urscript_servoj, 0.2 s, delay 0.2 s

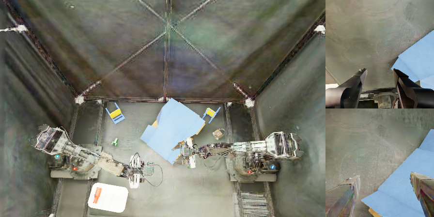R joints -6 -13 49 -57 -8 43, 15 -51 167, -2 84 -55, 98 13 15, 52. L joints -19 -10 34 19 43 -31, -73 107 152, 9 -45 -89, 100 3 8, 46. Camera -234 23 1239, 44 -1 -90, 2 -100 1
servoj([-0.1049, -0.2202, 0.8547, -0.9992, -0.1339, 0.7513]) # right
rq_move(0) # right
servoj([-0.3403, -0.1766, 0.5889, 0.3377, 0.7482, -0.5483]) # left
rq_move(32) # left

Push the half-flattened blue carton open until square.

servoj([-0.0728, -0.1352, 0.7205, -1.0226, 0.0012, 0.6398]) # right
servoj([-0.1907, -0.2882, 0.7205, 0.3678, 0.6027, -0.2948]) # left
rq_move(33) # left
